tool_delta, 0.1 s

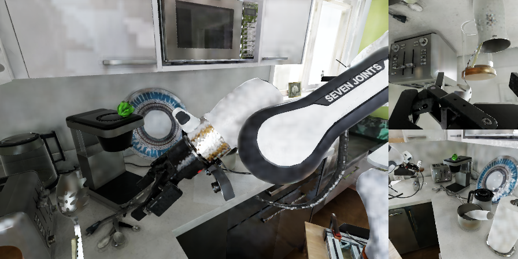R -124 272 313, -77 63 -14, 17 -1 -99, 87. Camera 540, -1 35 94, 100 2 0

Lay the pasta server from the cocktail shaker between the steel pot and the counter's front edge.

R491496512500492491500
